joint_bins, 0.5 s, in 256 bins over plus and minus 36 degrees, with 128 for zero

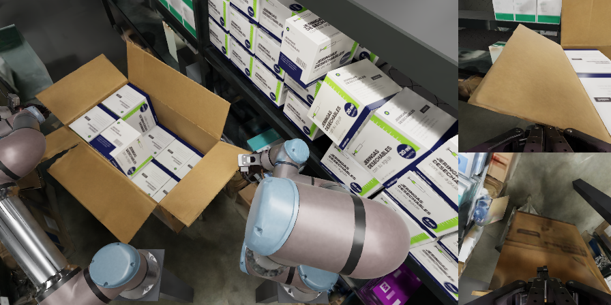R joints 76 -93 149 -152 -56 -79, 375 -75 58, 22 53 -82, -92 38 0, 1. L joints 132 -25 54 -133 -144 -106, 692 798 27, 65 -50 -57, -61 -79 0, 0. Camera -114 -37 990, 52 1 -85, 1 -100 0

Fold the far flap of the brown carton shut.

138 121 116 140 127 139 0 128 119 136 128 128 127 0
